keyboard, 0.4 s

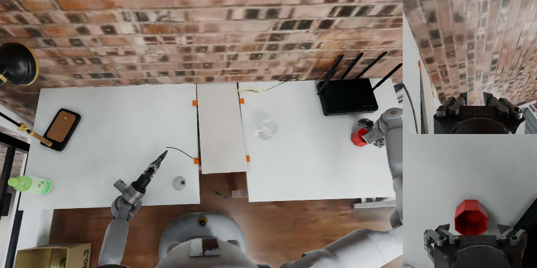R 752 1072 344, 27 95 16, -50 -1 87, 96. L -153 1005 244, 61 -27 75, 2 -94 -35, 31. Camera 1148, 0 95 31, 100 0 0

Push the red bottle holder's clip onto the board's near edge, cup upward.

R> d7 f21 w3
